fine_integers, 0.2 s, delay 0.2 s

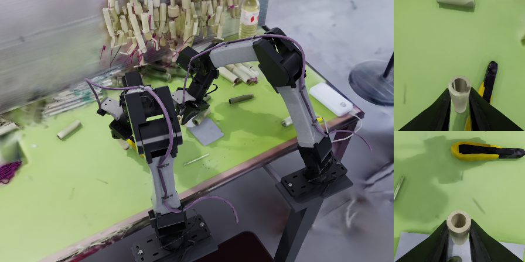R 353 40 66, -12 58 -80, 95 30 7, 22. L 370 247 84, 40 37 -84, 60 -80 -6, 21. Camera -454 382 1014, 59 -29 -75, -44 -90 0
35350,3977,6593,-15235,-21233,-5807,2235,37031,24684,8442,-26695,-8618,-7573,2084

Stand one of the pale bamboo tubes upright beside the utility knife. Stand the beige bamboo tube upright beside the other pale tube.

39857,12266,6524,-13468,-16094,-8704,1152,43008,32069,8551,-22329,-8115,-14325,1066
